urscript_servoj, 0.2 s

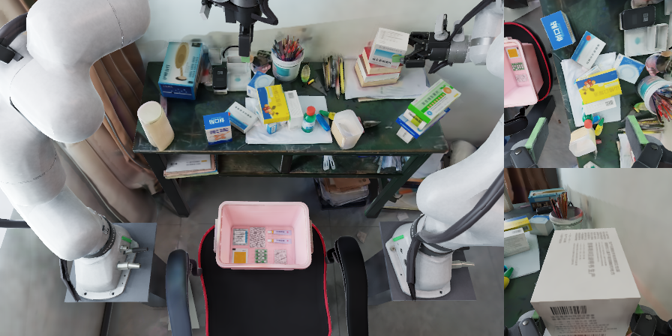R joints -22 35 1 -105 76 102 -137, 649 -470 156, 30 91 -31, 95 -31 0, 82. L joints -43 14 -1 -88 0 101 -125, 461 41 354, -1 1 -100, 99 -11 -1, 90. Camera -264 27 1083, 44 0 -90, 0 -100 -1
servoj([-0.3794, 0.6101, 0.0154, -1.8349, 1.3243, 1.7810, -2.3939]) # right
rq_move(24) # right
servoj([-0.7488, 0.2371, -0.0142, -1.5338, 0.0082, 1.7608, -2.1891]) # left
rq_move(1) # left

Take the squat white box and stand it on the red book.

servoj([-0.3832, 0.6085, 0.0132, -1.8344, 1.3206, 1.7756, -2.3926]) # right
rq_move(1) # right
rq_move(0) # left
